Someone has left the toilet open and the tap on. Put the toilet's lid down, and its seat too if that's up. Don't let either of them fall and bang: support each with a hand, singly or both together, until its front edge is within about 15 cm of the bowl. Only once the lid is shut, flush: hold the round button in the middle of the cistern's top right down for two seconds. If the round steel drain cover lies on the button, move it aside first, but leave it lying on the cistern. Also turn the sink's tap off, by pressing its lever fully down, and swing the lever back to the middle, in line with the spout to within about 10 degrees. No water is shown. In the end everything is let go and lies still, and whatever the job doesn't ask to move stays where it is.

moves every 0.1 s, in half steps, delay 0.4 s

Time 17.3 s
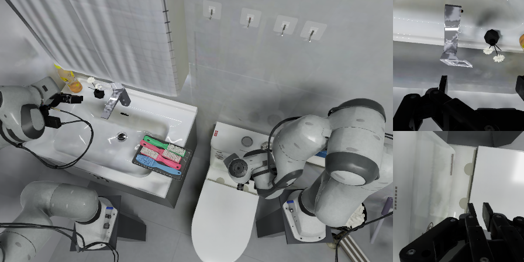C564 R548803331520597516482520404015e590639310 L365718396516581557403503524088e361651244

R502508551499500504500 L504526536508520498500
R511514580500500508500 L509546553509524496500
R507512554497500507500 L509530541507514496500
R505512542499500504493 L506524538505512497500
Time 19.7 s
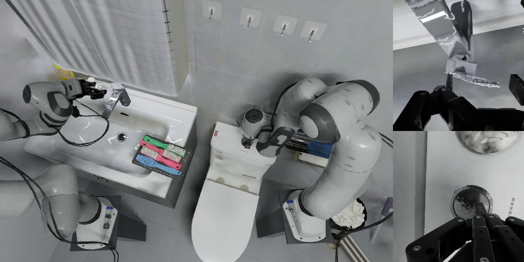C564 R561810383510599510478512403000e590648336 L377750430544569557421500561074e327652299

R495502503
R495502503
R495502503
R495502503
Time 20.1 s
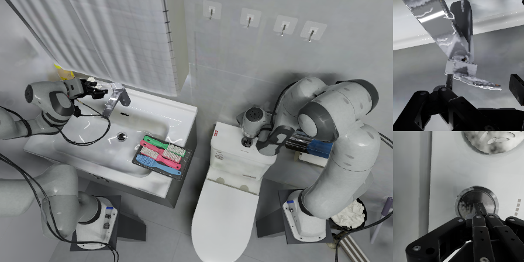C564 R561811384510599510478512403000e590649337 L378751431544569557421500561074e327652301

R495502503
R496502503
hold
hold
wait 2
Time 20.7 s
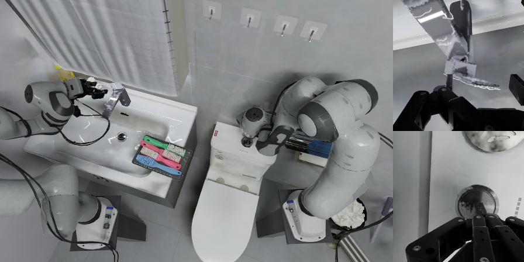C564 R561811385510599510478512403000e590649337 L377751431544569557421500561074e327652301

R500516500 L508500490498486502480
R500534500 L516500480497474505480
R500534502 L525502474497472513479
R499522504 L526502476497476515489
R499510504 L540502477497482513494
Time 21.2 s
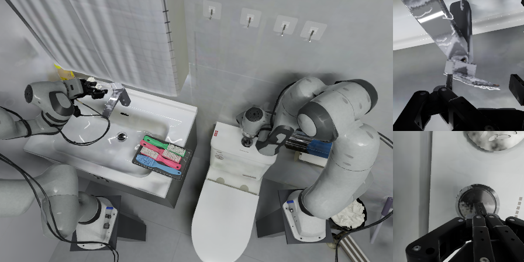C564 R561811385509599510478512403000e590650338 L377751431543570557420501560073e329651301

R500512502 L546500476497484513500
R500512500 L547498482497482513494
R500500500 L500500500500500500500
R500500500 L500500500500500500500
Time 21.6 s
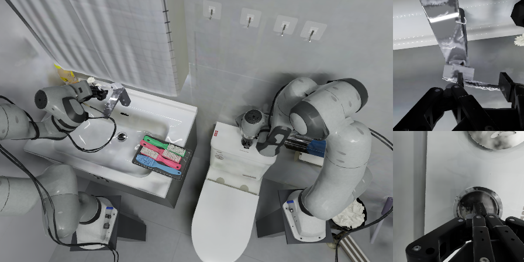C564 R560816385509599510478512403000e586653341 L379751427525574563410493543050e345642302

R500496500 L493498497
R502496498 L504500497
R504498497 L509500504
R503498495 L505496503
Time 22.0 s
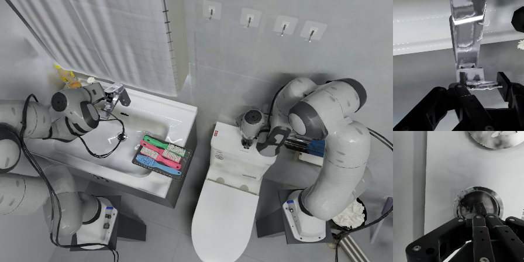C564 R560816385509599510478512403000e586653341 L384752424515576563408488536044e362637303

R503498495 L505496503
R503498495 L505496503
R503498495 L505496503
R503498495 L505496503
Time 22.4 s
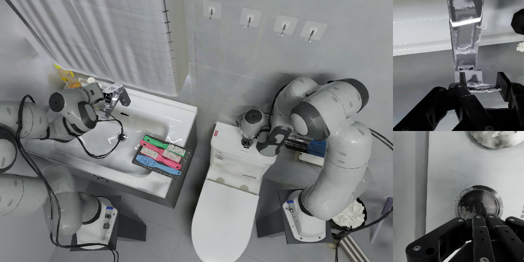C564 R560815385509599511478512403000e587652340 L383752424515576563407488536044e360637302

R503496495 L503496504
R503496495 L502496502
R503498495 L502496502
R504498497
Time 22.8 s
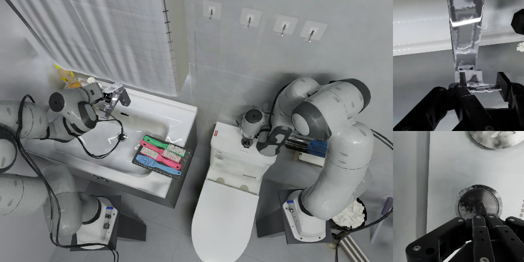C564 R560814385509599511478512403000e587652339 L384752424515576563407488536044e360637302

R504508497 L508498498500496502500
R505516497 L513498495499492504500
R505518497 L511500496499494504460
R504518497 L506500501500500502460
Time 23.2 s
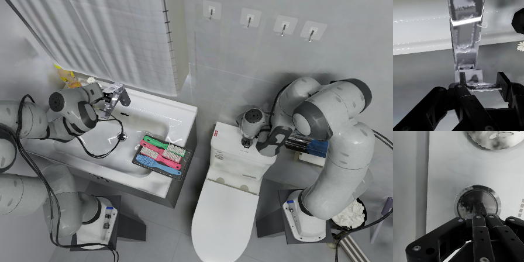C564 R560814385509599510478512403000e588651339 L384752424515576563407488536044e361637302

R505512497 L497504496500504500460
R505510497 L496510493500502500460
R505510497 L495524485500500500460
R505510497 L492534479
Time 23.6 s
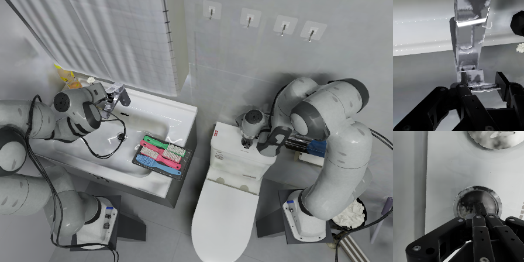C564 R560815385509599510478512403000e587652340 L385752423511577563407486533041e366636303

R505508497 L492532481
R505506497 L494524489498500500461
R505506497 L496524491500500500461
R505508497 L496524491500500500461
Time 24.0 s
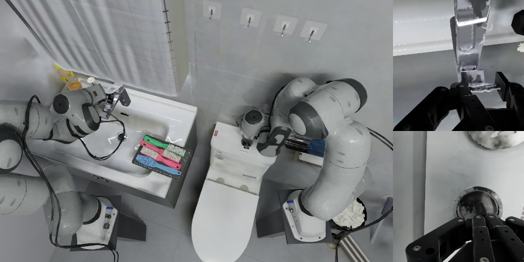C564 R560816385509599510478512403000e586653341 L385754422512576564407486534040e363637303

R505508497 L499514494
R505508497 L499514496
R505508497 L499516494
R505508497 L499516496
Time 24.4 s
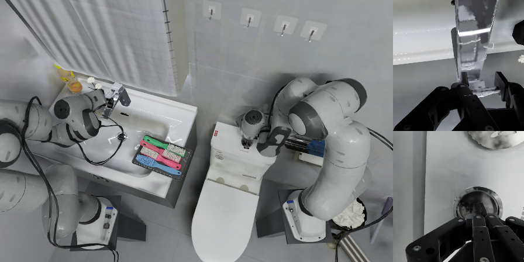C564 R560816385509599510478512403000e586653341 L384759420512576564407486534039e361638307

R505508497 L501512496
R505508497 L502510498
R505510497 L502508498
R505510497 L502508498
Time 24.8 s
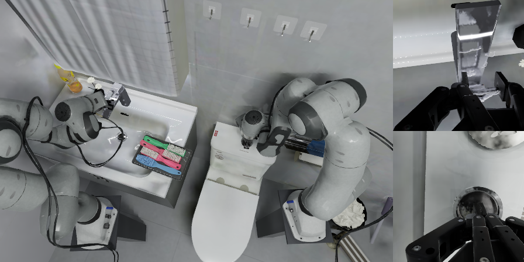C564 R560816385509599510478512403000e586653341 L383761419512576564407486534039e360638309

R505510497 L502504498
R504510497 L502504498
R505512497 L502502498
R505512497 L502502498
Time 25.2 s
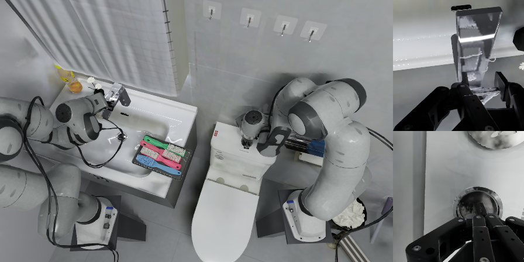C564 R560816385509599511478512403000e586653341 L383762419512576564407486534039e360639310

R504512497 L502502498
R504512497 L502502498
R505512497 L502502498
R505512497 L502502498
R504512497 L504502497
R504512497 L504502497
R505512497 L504502497
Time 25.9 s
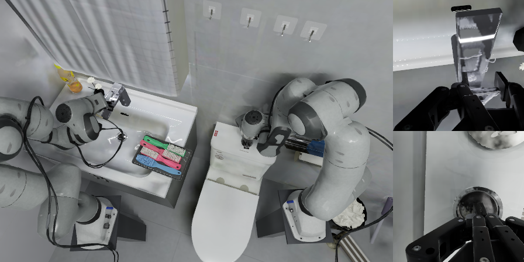C564 R560816385509599511478512403000e586653341 L383763419512576564407486534039e360639310

R505512497 L504502497
R504512497 L504502497
R504512497 L504502497
R505512497 L502504498
R505512497 L502506498
R504512497 L502508498
R504512497 L502508498
R505512497 L502506498
R505512497 L502506498
R504512497 L502506498
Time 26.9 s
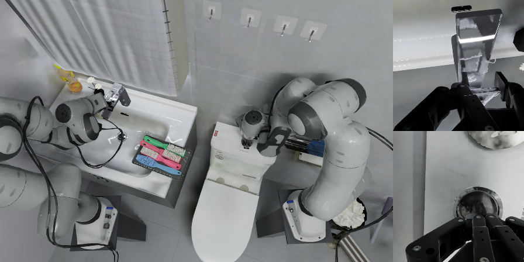C564 R560816385509599511478512403000e586653341 L383763419512576564407486534039e360639311

R504512497 L502506498
R505512497 L501508496
R505512497 L501510496
R504512497 L501510496
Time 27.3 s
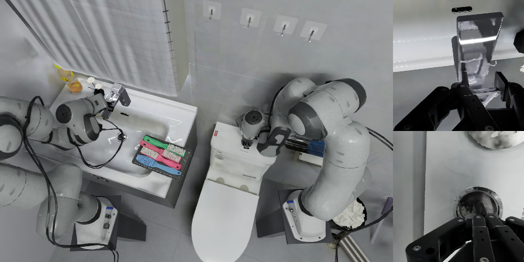C564 R560816385509599511478512403000e586653341 L383764419512576564407487534039e359639311

R504512497 L501510496
R505512497 L500500500500500500490
R505512497
R504512497
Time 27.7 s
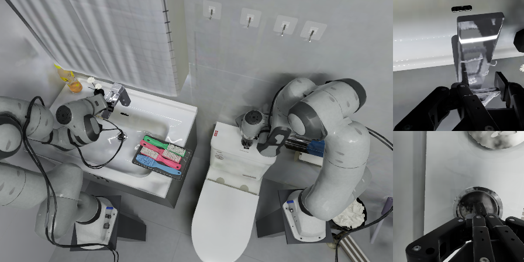C564 R560816385509599511478512403000e586653341 L383764419512576564407486533039e359640312

R504512497
R504512497
R505512497 L500502500
R504512497
R505512497 L500504498
R504512497 L500504498
R504512497 L500506498
R505512497 L500506498
R505512497 L500506498
R504512497 L500506498
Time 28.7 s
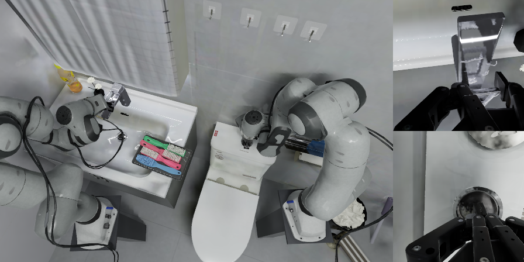C564 R560816385509599511478512403000e586653341 L383764419512575565407486533039e358640312

R504512497 L500506498
R505512497 L500506498
R505512497 L500506498
R504512497 L500506498
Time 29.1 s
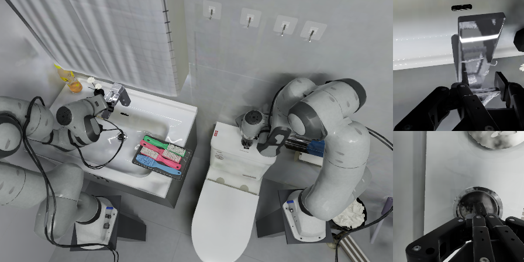C564 R560816385509599511478512403000e586653340 L383764419512575565407486533039e358640313

R505512497 L500506498
R505488497 L500502498498500500531
R504464497 L500498498498500500531
R502444491498502500514 L500496498498500500540
R501440485498502500513 L494488501500500502533
R497446478498500500535 L490474492502490498526
R497446476500500500527 L487464478503482493517
R497444474500500500540 L485460466503478493511
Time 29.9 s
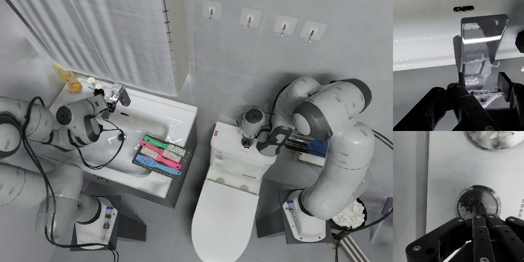C564 R560812385509599510477512403002e589650338 L384764418513576564407487533051e358640311

R496446472500500498540 L487458466502478491500
R497446474500500498540 L487454468502478491500
R495446475500500498540 L487458468502478491500
R500468482498500500540 L491470477501484496500
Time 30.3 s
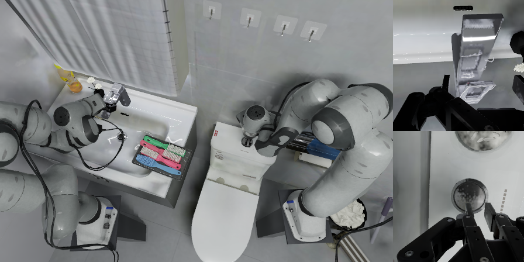C564 R559801381508599510477512403025e596643328 L382759415510575565404491526082e359638305

R502490491498500500534 L493480487502490498500
R504506499500500500525 L492486493502492498500
R502502502500500500517 L492484493502494498500
R502498502500500500508 L494486491502494500500
